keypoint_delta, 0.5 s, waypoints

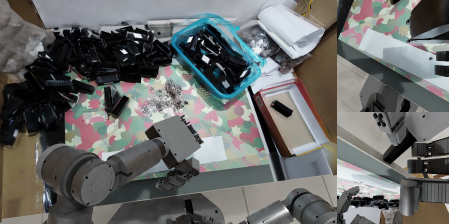R 145 651 -66, -27 76 59, 96 17 23, 17, tips -59 -76 128, -63 -103 127, -35 -108 115, -6 -90 64. L 75 574 79, -28 83 -48, 32 56 77, 121, tips -61 50 146, -92 187 128, -70 213 123, -11 105 33. Camera 655, 12 92 36, 99 -13 0

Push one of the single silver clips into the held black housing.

R500512503504501500495500498t500500500i500500500m500500500r500500499 L503502498501503503497497497t500500500i500500500m500500500r500500499
